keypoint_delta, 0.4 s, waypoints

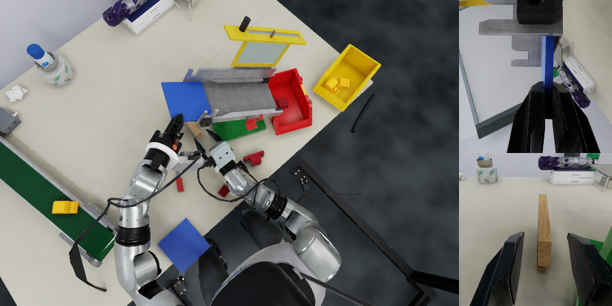R -73 738 247, -62 2 78, 78 0 62, 37. L -114 598 243, 30 30 90, -45 88 -14, 6. Camera 823, 0 96 26, 100 0 0

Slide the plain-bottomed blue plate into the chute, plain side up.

R500500500497500497504500503 L512510503503496501498506500
